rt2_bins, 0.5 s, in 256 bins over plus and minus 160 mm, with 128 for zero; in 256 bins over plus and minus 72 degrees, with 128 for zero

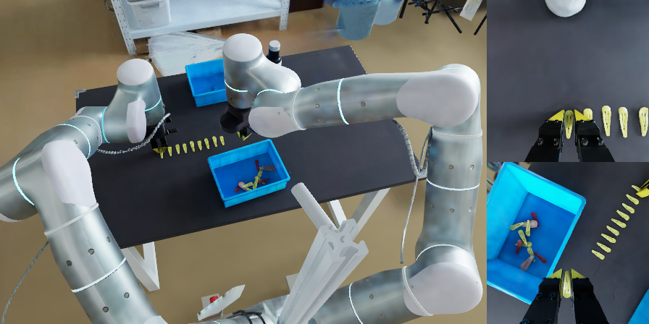R 601 -35 104, 0 -1 -100, 86 52 0, 10. L 679 248 13, 0 0 -100, -4 -100 0, 12. Camera -108 146 1091, 52 -13 -85, -25 -97 0

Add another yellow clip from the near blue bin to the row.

0 165 151 102 128 127 215 246 128 128 128 128 128 128 235
